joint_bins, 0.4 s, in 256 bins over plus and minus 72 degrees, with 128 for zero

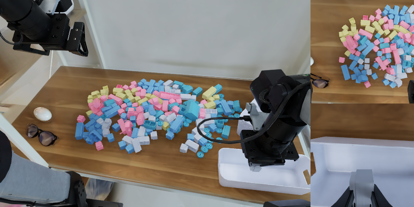R joints 11 61 42 -69 0 8, 150 -200 92, 3 1 -100, 5 -100 -1, 19. L joints 12 76 98 -84 6 11, 273 270 315, 48 0 -88, -1 -100 0, 98. Camera -106 -14 559, 67 13 -73, 13 -99 -6

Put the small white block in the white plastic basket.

128 135 109 155 127 126 14 128 128 128 128 128 128 255
